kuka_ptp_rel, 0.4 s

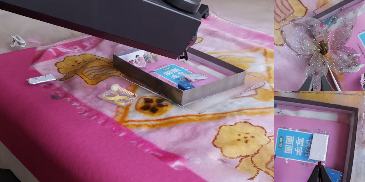R joints -66 10 73 -66 -65 -43 61, 621 -26 149, 47 11 -88, 17 -99 -3, 3. L joints 59 -30 -58 58 57 -3 -56, 646 231 112, 48 -18 -86, -42 -91 -4, 9. Camera -71 -758 491, 51 73 -45, 82 -58 0

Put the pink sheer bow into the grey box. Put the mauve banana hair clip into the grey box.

R: PTP_REL {A1 0.75, A2 -1.53, A3 -2.88, A4 3.44, A5 0.06, A6 -4.23, A7 -3.65}
R: GRIP(0.4)
L: PTP_REL {A1 0.24, A2 4.55, A3 -0.88, A4 -0.40, A5 -2.39, A6 2.74, A7 1.78}
L: GRIP(7.8)
